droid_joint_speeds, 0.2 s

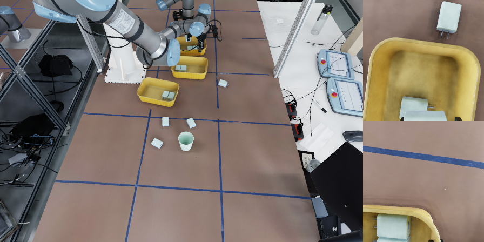R joints 28 -17 46 -72 112 62, 484 160 54, -2 10 -99, 16 -98 -11, 8. L joints -33 -111 -108 -91 -113 99, 394 242 98, 0 1 -100, -25 97 1, 62. Camera 440 -1126 1017, -4 57 -82, 100 6 -1

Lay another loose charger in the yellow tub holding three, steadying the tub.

[0.00, 0.00, 0.00, 0.00, 0.00, 0.00, 1.00, 0.01, 0.01, 0.00, -0.03, -0.01, 0.00, 0.50]
